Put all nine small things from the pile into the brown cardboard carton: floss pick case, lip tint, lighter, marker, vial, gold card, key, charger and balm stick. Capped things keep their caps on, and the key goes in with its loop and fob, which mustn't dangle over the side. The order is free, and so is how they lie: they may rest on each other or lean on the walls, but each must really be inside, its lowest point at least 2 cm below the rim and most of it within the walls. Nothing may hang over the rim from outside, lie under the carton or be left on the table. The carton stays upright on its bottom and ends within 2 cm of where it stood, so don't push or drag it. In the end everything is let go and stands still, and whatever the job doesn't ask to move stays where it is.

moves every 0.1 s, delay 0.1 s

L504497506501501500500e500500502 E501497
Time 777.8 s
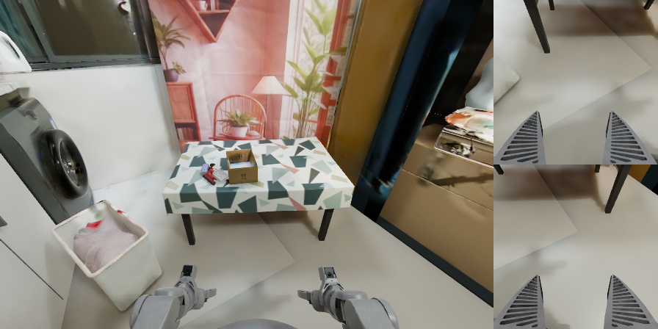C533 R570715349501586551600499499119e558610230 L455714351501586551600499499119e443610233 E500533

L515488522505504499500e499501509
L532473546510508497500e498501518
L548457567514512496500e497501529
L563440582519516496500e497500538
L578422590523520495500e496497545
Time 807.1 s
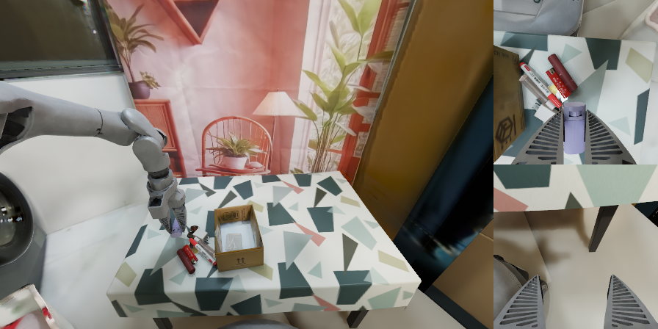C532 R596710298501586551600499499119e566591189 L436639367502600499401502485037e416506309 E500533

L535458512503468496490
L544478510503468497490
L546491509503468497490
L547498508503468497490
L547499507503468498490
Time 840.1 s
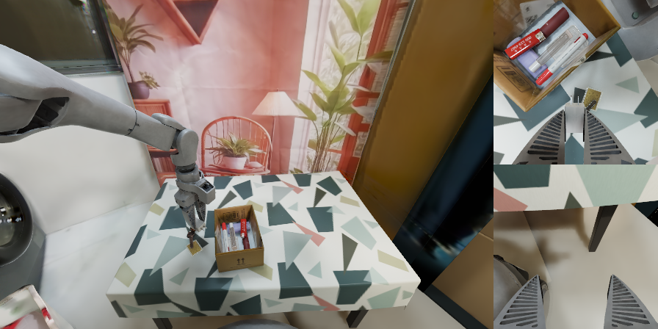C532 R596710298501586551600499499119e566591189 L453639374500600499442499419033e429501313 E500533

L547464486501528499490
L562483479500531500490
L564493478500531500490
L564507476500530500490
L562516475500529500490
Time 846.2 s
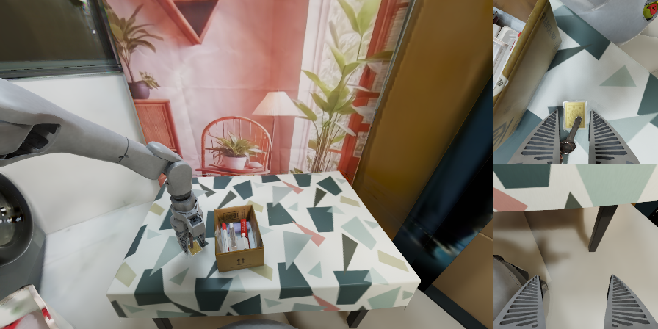C532 R596710298501586551600499499119e566591189 L449660362499600500421499438054e422511313 E500533

L502501499
L502501499
L502502499
L502503499
L501503500
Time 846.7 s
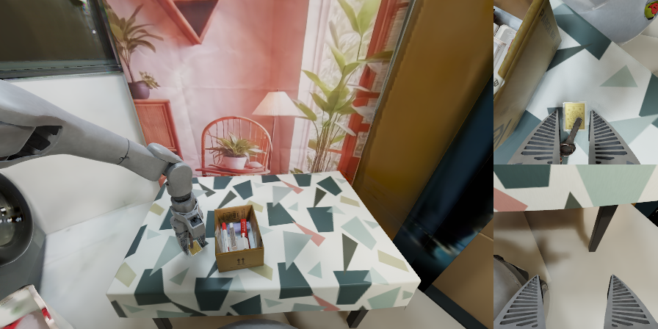C532 R596710298501586551600499499119e566591189 L449661362500600499421499438054e422511313 E500533

L501502500
L501502500
L500500500
hold
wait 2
L500500500500500500473
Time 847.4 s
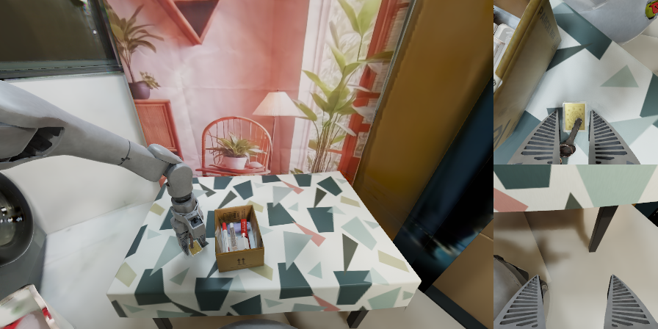C532 R596710298501586551600499499119e566591189 L449661362500600500421499438054e423512313 E500533

L500500500500500500473
L500500500500500500487
L500500500500500500487
L500500499500500500487
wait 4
L502499492
L504497484
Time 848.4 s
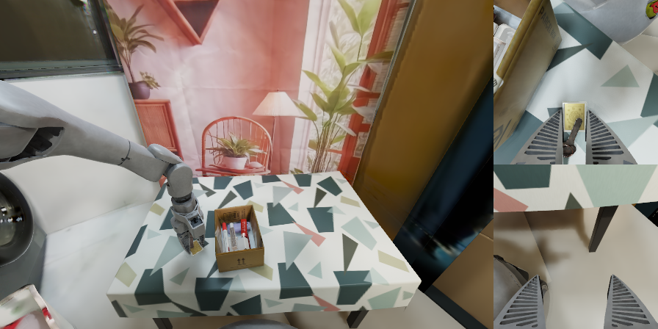C532 R596710298501586551600499499119e566591189 L450661362500600500421500438041e422511313 E500533

L506481478
L508466477
L508445488501503499490
L508433498502506497490
L523439515504511495490
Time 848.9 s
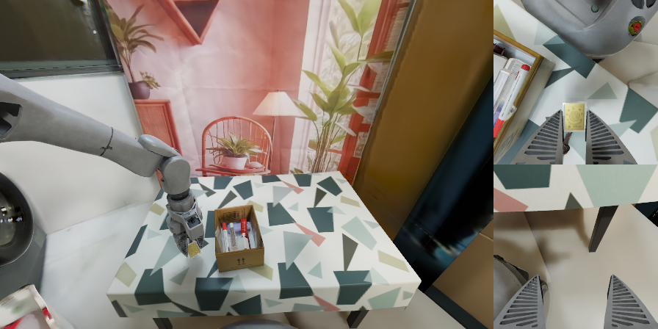C532 R596710298501586551600499499119e566591189 L452647353500600500419500441041e417501308 E500533

L538450526504514494490
L550472534504517494490
L554489536503518494490
L557503534502518493490e535524525
L558508533502518493490e540531526
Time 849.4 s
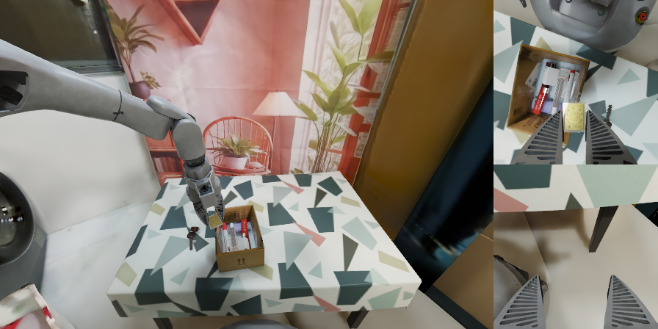C532 R596710298501586551600499499119e566591189 L474629368512599505407513465041e424495308 E500533

L548523525500515495490
L540533519500512496490
L524532508499508497490
L513526500499505498490
L506519498
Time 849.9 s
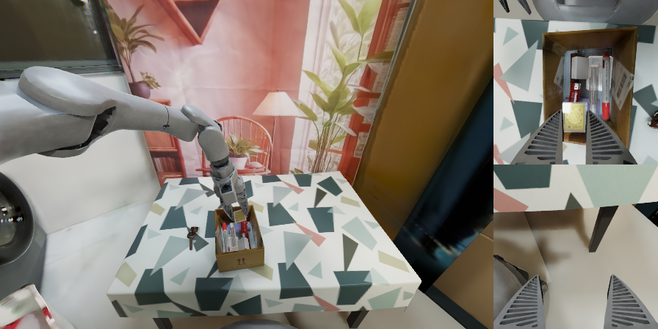C532 R596710298501586551600499499119e566591189 L492639379520598504403521484041e440510317 E500533

L505516498
L503509499
L502504499
L502500500
L502500500
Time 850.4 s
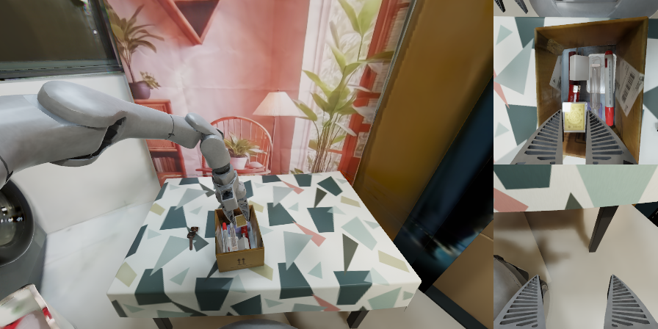C532 R596710298501586551600499499119e566591189 L492644379521598504403521485041e442514318 E500533

L502500499
L503500499
L502500499
hold
hold
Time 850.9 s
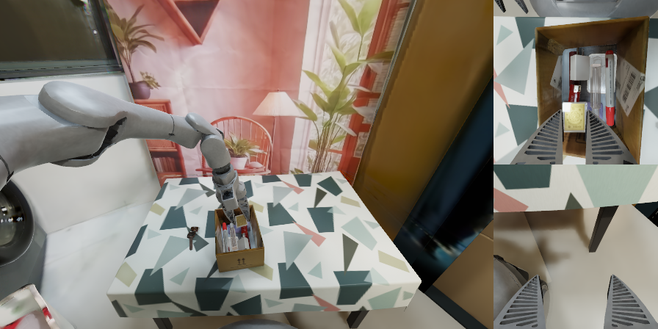C532 R596710298501586551600499499119e566591189 L493644379521598503403521486041e442514318 E500533

hold
hold
L500500500500501499514
L500500500500500500510
L499500501500500500508
hold
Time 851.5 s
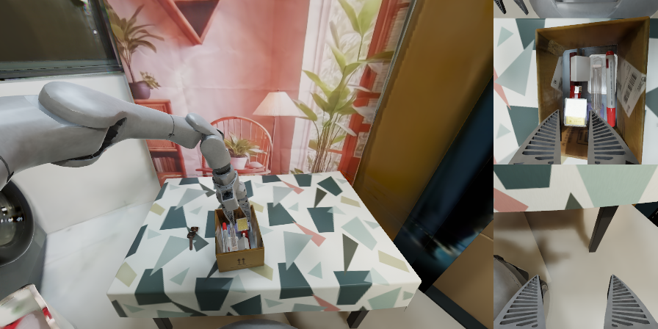C532 R596710298501586551600499499119e566591189 L493644379521598503403521486050e442514318 E500533

hold
hold
L500492500
L499484499
L488471497500499501500
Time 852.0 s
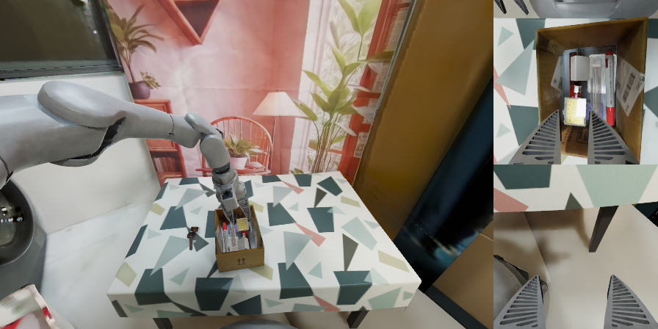C532 R596710298501586551600499499119e566591189 L493643379521598503403522486050e441513318 E500533

L477463496
L456470495500498503500
L441480491499497505500
L434490488499496507500
L433494489499496507500
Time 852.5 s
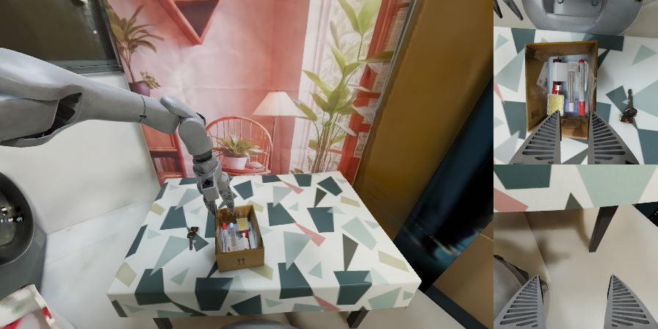C532 R596710298501586551600499499119e566591189 L475631374516599502403516483050e430504314 E500533

L435505490499496507500
L437515489499496507500
L454535490499497507500e485518498
L470550494499497506500e496529506
L485552494498497504500
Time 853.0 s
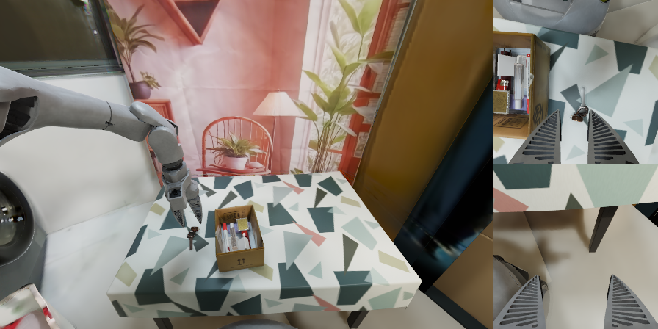C532 R596710298501586551600499499119e566591189 L448639371504600502403505477050e420504310 E500533

L494545496498498503500
L499531498
L499521499
L499510501
L499504501
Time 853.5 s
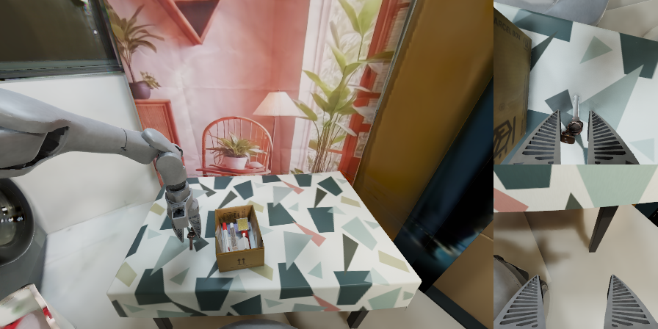C532 R596710298501586551600499499119e566591189 L445656369501600499403501475050e423515314 E500533

hold
hold
hold
L499501501501500501474
L499502501501500501474
L499503500500500501489
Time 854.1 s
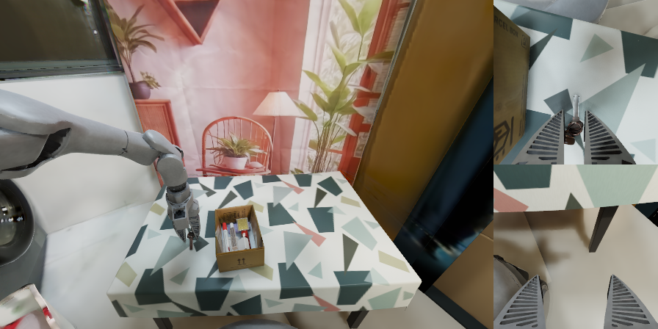C532 R596710298501586551600499499119e566591189 L445657369500600500403501475028e423515314 E500533

L498503500
L498503500
L498503500500501500500
L498503500
L499502498
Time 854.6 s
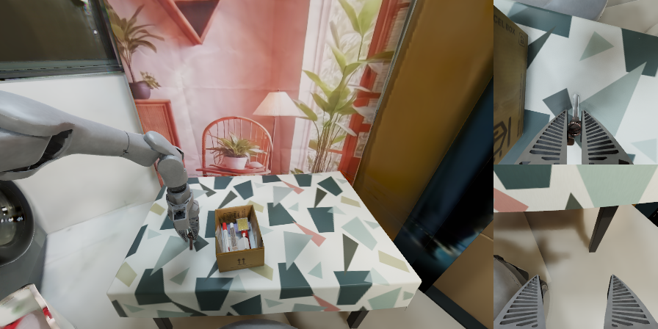C532 R596710298501586551600499499119e566591189 L445658370500600500403500475023e424516314 E500533

L500502499
L499503499
L499503499
L499503500
L499503500
